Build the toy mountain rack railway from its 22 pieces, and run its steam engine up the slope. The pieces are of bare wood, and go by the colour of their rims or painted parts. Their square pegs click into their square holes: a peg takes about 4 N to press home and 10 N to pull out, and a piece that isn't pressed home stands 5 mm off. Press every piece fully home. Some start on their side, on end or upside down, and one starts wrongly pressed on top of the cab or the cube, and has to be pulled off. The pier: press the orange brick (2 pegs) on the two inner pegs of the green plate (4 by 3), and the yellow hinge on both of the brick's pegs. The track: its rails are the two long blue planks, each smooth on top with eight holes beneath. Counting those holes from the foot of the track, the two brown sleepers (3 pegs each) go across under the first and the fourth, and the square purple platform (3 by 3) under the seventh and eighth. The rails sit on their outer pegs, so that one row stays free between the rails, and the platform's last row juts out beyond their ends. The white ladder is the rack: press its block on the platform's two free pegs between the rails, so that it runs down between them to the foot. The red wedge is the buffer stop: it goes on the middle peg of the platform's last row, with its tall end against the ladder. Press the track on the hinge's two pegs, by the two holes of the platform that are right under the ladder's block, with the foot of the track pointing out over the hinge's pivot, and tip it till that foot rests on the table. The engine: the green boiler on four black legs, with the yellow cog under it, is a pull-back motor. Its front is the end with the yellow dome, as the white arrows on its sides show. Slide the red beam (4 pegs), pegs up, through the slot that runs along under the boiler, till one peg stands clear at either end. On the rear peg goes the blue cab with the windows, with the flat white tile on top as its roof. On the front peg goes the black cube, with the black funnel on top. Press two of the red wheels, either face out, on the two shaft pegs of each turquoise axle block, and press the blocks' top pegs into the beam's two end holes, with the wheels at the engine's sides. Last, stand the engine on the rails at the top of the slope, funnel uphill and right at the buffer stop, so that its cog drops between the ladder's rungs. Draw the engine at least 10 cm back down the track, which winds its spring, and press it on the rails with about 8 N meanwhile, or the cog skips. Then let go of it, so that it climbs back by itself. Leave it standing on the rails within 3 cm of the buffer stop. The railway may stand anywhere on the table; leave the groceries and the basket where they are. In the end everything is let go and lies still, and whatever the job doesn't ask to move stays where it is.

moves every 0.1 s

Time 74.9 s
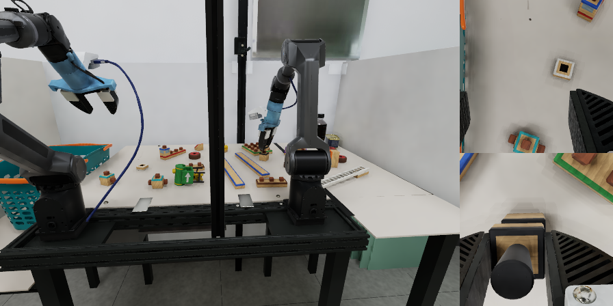C518 R536566474482598510555501584031 L404522421501575566600499500059

hold
R499499502
R499499502
R499500502
R499499502
R499499502
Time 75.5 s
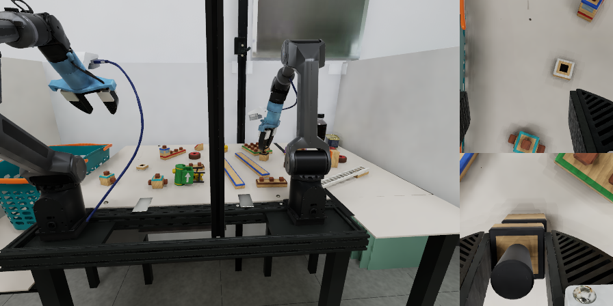C518 R536567474482598510555502584031 L404522421501575566600499500059

R499498502
R500498501
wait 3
R501500499500499499490
R503499498
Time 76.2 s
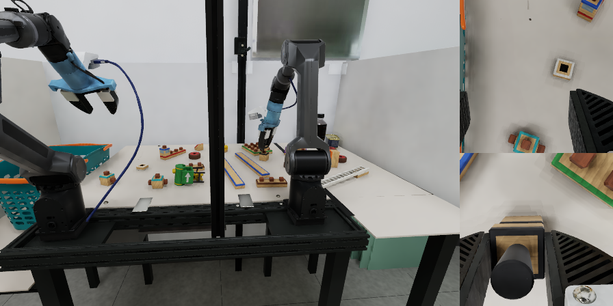C518 R536566474481598510554502584031 L404522421501575566600499500059

R503500498
R503502498
R502502498
R501503498
